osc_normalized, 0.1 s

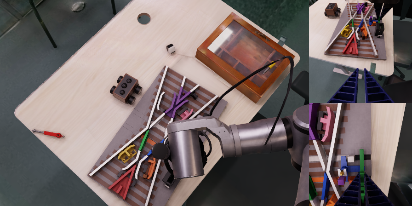R 286 -231 42, 11 -22 -97, -88 -47 0, 10. L 204 55 103, 45 -68 -57, -83 -55 0, 14. Camera 169 -56 1024, 29 -16 -94, -48 -88 0

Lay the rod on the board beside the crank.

[-0.006, 0.012, -0.001, 0.000, 0.000, 0.000, 0.92, 0.000, 0.000, 0.000, 0.000, 0.000, 0.000, 0.73]
